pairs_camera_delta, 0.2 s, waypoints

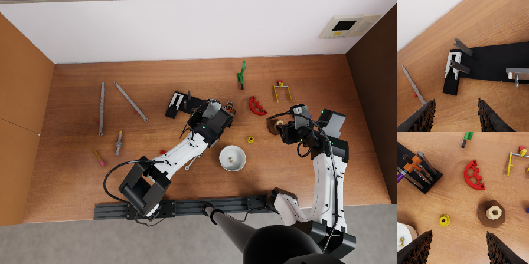R 327 -25 787, -26 -33 91, 95 -25 18, 50. L -6 -80 854, -28 -51 81, 83 30 48, 39. Camera 949, 0 -31 -95

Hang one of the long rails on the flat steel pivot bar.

R: position x=-13 y=+11 z=-13 rotation rx=+9.1 ry=-1.3 rz=-10.7 grip=+1 | L: position x=-34 y=-21 z=+17 rotation rx=-4.8 ry=+3.5 rz=-7.9 grip=+1
